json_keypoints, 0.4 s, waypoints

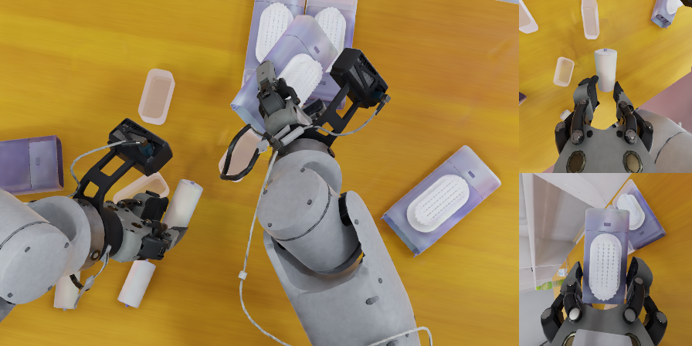R 536 44 141, 78 27 -56, -26 -67 -69, 82. L 329 145 138, 31 -44 -84, -36 -88 33, 25. Camera 215 5 996, 23 5 -97, 22 -98 0
{"right": {"points": [442.1, 11.9, 208.3, 549.5, 78.4, 176.1, 522.7, 9.9, 105.9]}, "left": {"points": [291.9, 198.3, 238.8, 320.9, 125.6, 145.1, 337.0, 165.2, 130.3]}}

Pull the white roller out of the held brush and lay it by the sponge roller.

{"right": {"points": [516.9, -54.3, 212.6, 607.5, -14.4, 137.8, 597.0, -73.5, 119.8]}, "left": {"points": [209.7, 154.2, 223.0, 230.5, 120.5, 109.3, 239.6, 138.2, 107.5]}}
